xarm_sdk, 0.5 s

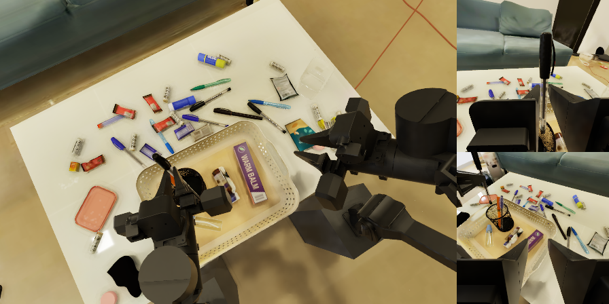R 214 -122 222, 62 47 -62, 56 -83 -7, 26. L 292 111 216, 91 -29 -28, -26 -95 15, 9. Camera 178 60 651, 22 -13 -97, -50 -86 0
right.set_servo_cartesian([214.0, -122.4, 222.3, -173.5, -51.3, 28.9])
right.set_gripper_position(258)
left.set_servo_cartesian([292.1, 111.2, 216.1, 152.5, -71.3, 11.1])
left.set_gripper_position(93)

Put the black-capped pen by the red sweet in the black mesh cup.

right.set_servo_cartesian([213.9, -122.4, 222.2, -173.6, -51.3, 29.0])
left.set_servo_cartesian([283.0, 110.6, 130.4, 151.4, -71.0, 12.7])
left.set_gripper_position(75)
